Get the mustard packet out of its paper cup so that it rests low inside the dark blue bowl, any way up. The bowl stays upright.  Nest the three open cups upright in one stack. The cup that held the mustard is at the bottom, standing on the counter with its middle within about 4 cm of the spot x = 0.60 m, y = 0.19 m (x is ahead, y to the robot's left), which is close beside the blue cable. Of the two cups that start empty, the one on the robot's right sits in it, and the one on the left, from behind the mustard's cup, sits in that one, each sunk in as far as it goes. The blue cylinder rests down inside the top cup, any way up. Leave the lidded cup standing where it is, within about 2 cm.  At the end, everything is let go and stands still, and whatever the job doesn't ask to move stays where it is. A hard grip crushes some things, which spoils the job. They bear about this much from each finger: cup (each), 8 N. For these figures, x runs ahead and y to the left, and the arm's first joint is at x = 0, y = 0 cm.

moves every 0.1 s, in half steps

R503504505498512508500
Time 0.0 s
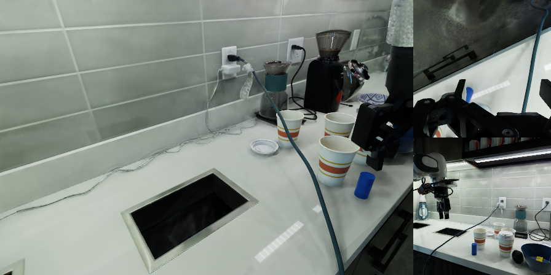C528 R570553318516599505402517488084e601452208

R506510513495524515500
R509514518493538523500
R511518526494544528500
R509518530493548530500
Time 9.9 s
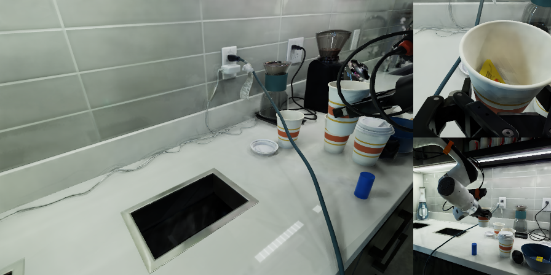C528 R578553376453548574584499553073e605451241

R494486483
R493484485
R495488489
R497492495
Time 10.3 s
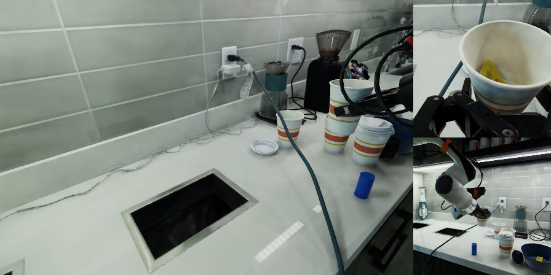C528 R578551374453548574584500554073e605451238

R497496499
hold
R500502504
R501504506
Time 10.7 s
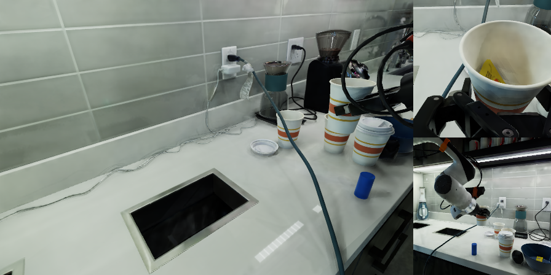C528 R577551374452547574584501554073e605451237

R503504505
R503504505
R503504505
R503504505
R503504505
R500504504
R500504504
R500502504
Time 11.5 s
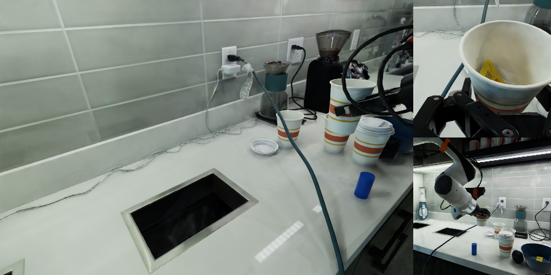C528 R577551374452547574584501554073e605451238

R500500504
R500498504
R500496504
R500496504
R500498504
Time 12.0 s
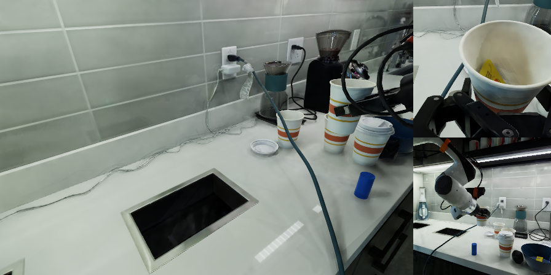C528 R577551374452547574584501554073e605451238

hold
hold
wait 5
R524494516509496487500
R549488533515490479500
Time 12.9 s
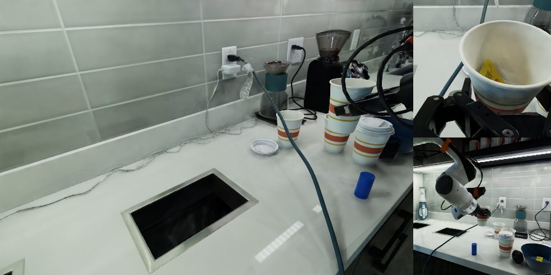C528 R579551375452547574583497555073e605451239

R572484547520486471500
R582484555522484467500
R569488549521486473500
R564490550521486473500
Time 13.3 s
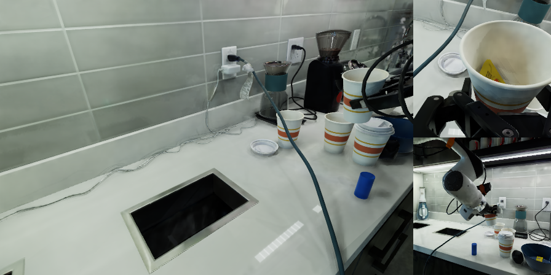C528 R591548382455546576578479559073e607452242

R562490551521484470500
R554490544518486472500
R560488547518486472500
R563486552520484471500
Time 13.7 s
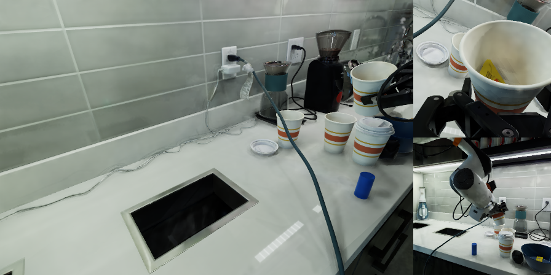C528 R600546388456546577569462562073e608453246

R557488547519486474500
R562488551521484473500
R565490551521484470500
R556490548519486474500
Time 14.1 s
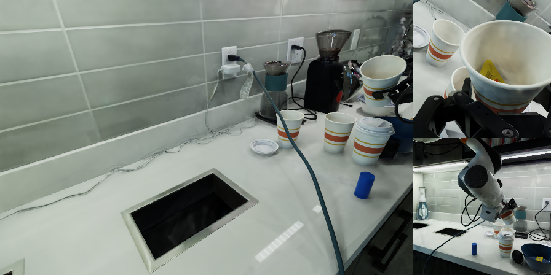C528 R610544395457544579558446561073e610454251

R561494552519484474500
R564496554520484471500
R556500548519486474500
R561506552520484471500
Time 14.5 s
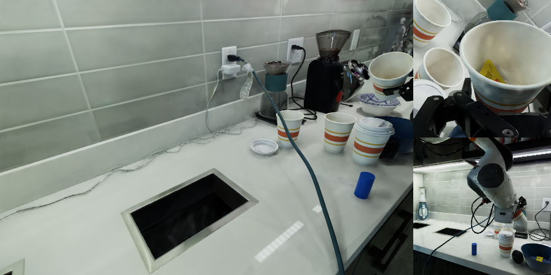C528 R620543401458542580545433559073e613457256

R562512553521482470500
R555512550519484474500
R559520553519486474500
R563526555520484471500
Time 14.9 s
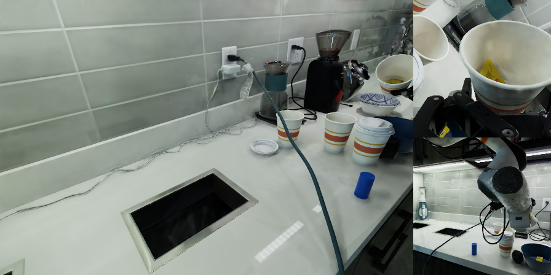C528 R630546407458541581531422555073e616460263

R556526552518484472500
R560532554520484471500
R562536558520484471500
R557534554521484473500
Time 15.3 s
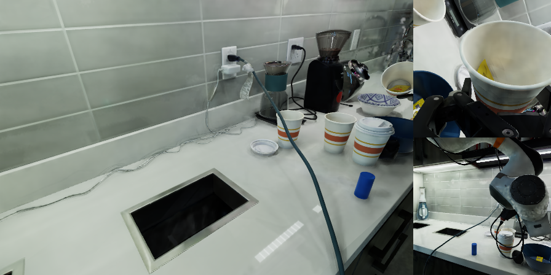C528 R639551414458539582515414549073e619466271

R561538556521484473500
R565538558521484470500
R559534557521486473500
R560536559523484469500
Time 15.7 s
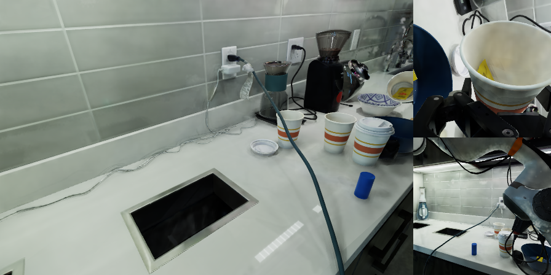C528 R649557420458538583498409541073e624473279

R562538561525482468500
R549530552521484473500
R539530544524484471500
R529530539526484467500
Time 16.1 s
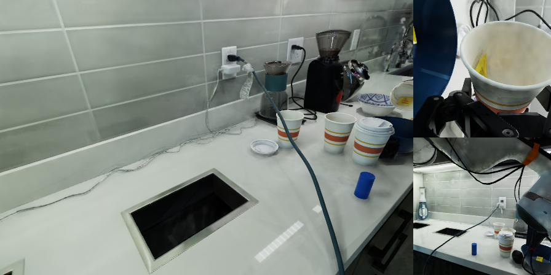C528 R657563425457536583481407530073e628481285

R513526528530482462500
R500522519534482460500
R488518510537482461500
R479514501538484459500
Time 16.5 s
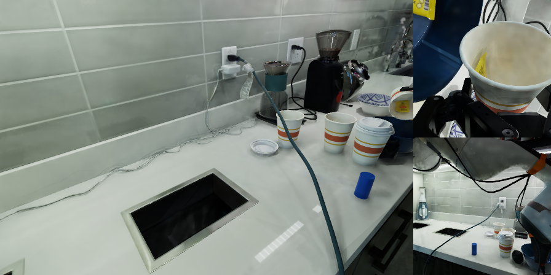C528 R658568427456533583459410514073e630485288

R476508496538484459500
R472504489536484459500
R471496480536486459500
R471490476536486459500
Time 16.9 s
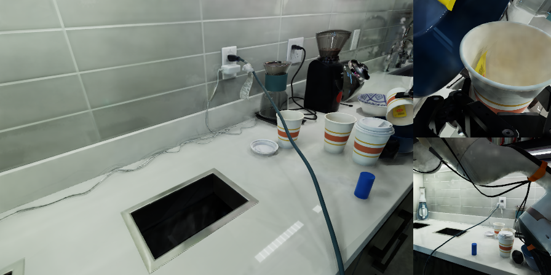C528 R655571426455529584440420495073e630486289

R471484473535488457500
R471480469533488458500
R470476467533488458500
R467474466532490461500
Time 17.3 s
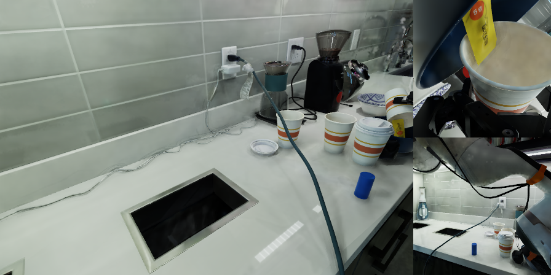C528 R653572424454526585425437478073e630486288

R472474470524494473500
R476476477515498486500
R485468488500504504500
R492460498489508521500
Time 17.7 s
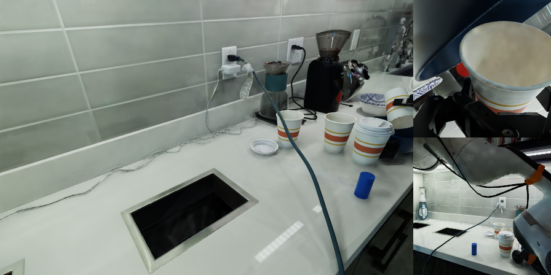C528 R652571422454524585421444473073e630484287

R498452504479512534500
R502450511473516540500
R507454515467516542500
R512458519465516543500
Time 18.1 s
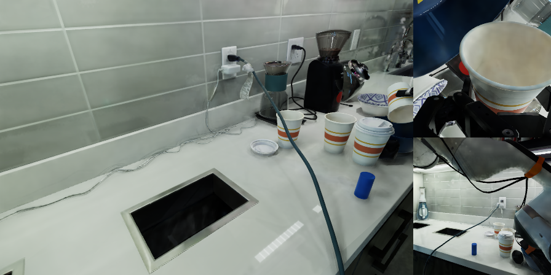C528 R654566424454525585433428485073e630483286

R512464519465518543500
R514468519467518545500
R516472518467518545500
R519474519467520545500
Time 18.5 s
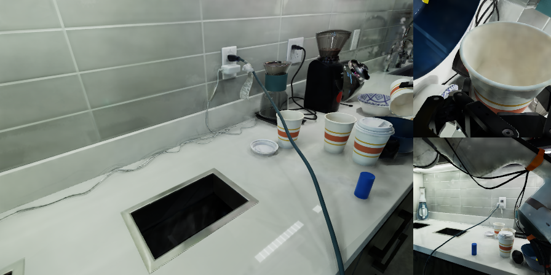C528 R656562426455529584450414503073e630483286

R518476517467520542500
R513476518467520542500
R497474511465520543500
R485470502465520543500
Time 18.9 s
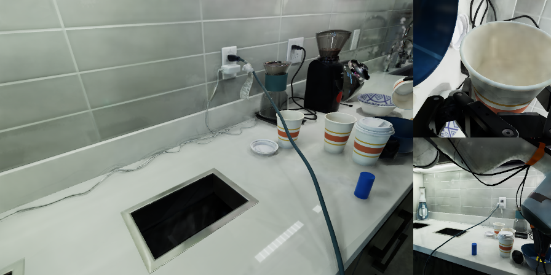C528 R658560428456533583470407520073e630482286

R458464489467518542500
R434454473466518540500
R432456467472514531500
R421454453472514527500
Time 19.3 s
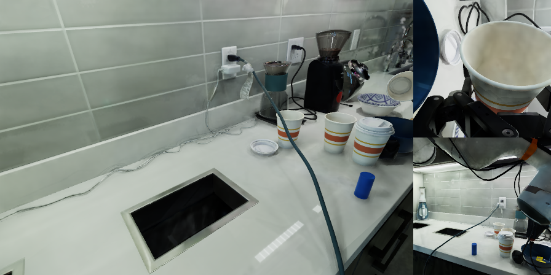C528 R653555428455536582489407534073e627479284

R416454442474512526500
R412456435472512527500
R407456431470514528500
R405456427470514528500
